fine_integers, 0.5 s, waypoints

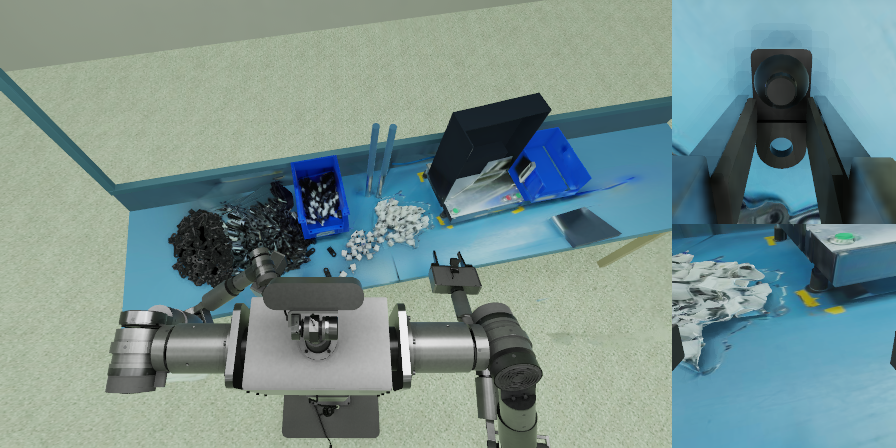R 372 -424 118, 93 -2 -36, -3 -100 -3, 80. L 290 195 26, 0 0 -100, -89 46 1, 18. Camera -121 -38 1332, 45 1 -89, 0 -100 -1
37224,-42399,11825,-25853,675,-17643,8000,29004,19544,2629,16315,-26817,-85,1767

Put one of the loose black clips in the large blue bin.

37224,-42399,11825,-25866,656,-17636,8000,33702,12043,11511,19601,-24505,89,0
